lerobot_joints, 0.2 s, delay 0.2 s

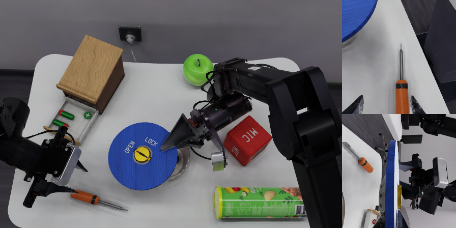R joints 23 145 99 -86 -77 138, 289 -6 126, -51 85 -14, -4 14 99, 8. L joints -1 104 49 -49 45 115, 226 181 92, -22 -71 -67, -95 31 -2, 42. Camera 7 0 865, 43 -2 -90, 0 -100 2
{"right_j1.pos": 22.7, "right_j2.pos": 145.4, "right_j3.pos": 99.2, "right_j4.pos": -85.8, "right_j5.pos": -77.2, "right_j6.pos": 137.7, "right_grip.pos": 9, "left_j1.pos": -0.6, "left_j2.pos": 104.4, "left_j3.pos": 49.3, "left_j4.pos": -48.7, "left_j5.pos": 44.6, "left_j6.pos": 114.8, "left_grip.pos": 48}

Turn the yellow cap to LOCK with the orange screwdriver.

{"right_j1.pos": 22.7, "right_j2.pos": 145.4, "right_j3.pos": 99.2, "right_j4.pos": -85.8, "right_j5.pos": -77.2, "right_j6.pos": 137.7, "right_grip.pos": 0, "left_j1.pos": 3.9, "left_j2.pos": 112.9, "left_j3.pos": 49.0, "left_j4.pos": -49.6, "left_j5.pos": 49.3, "left_j6.pos": 123.8, "left_grip.pos": 50}
